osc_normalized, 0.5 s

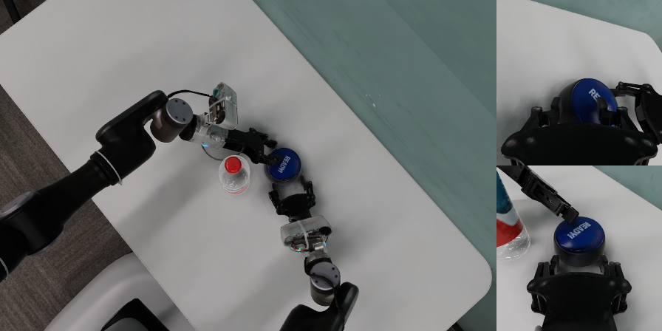R 624 2 18, 43 75 -51, 86 -50 -1, 59. L 653 81 41, 49 -69 -53, -43 -72 54, 40. Camera 470 -21 1149, 11 11 -99, 70 -71 0

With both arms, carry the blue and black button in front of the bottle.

[0.010, 0.061, 0.025, 0.014, -0.008, 0.029, -0.72, -0.020, -0.067, 0.001, -0.002, -0.015, -0.029, -0.20]
